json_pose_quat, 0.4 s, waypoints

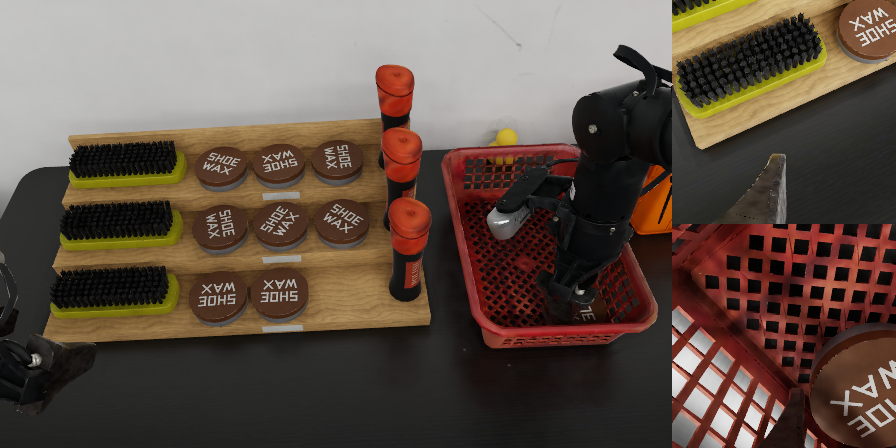R 349 -215 44, -9 -7 -99, 77 -64 -2, 76. L 246 291 163, 56 -28 -78, -44 -90 1, 82. Camera 0 34 569, 66 2 -75, -3 -100 -4
{"right": {"position": [0.349, -0.215, 0.044], "rotation": [0.012, 0.905, 0.422, -0.054], "gripper": 0.076}, "left": {"position": [0.246, 0.291, 0.163], "rotation": [0.080, 0.918, -0.212, 0.325], "gripper": 0.082}}

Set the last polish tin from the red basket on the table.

{"right": {"position": [0.347, -0.216, 0.020], "rotation": [0.013, 0.903, 0.427, -0.053], "gripper": 0.075}, "left": {"gripper": 0.083}}
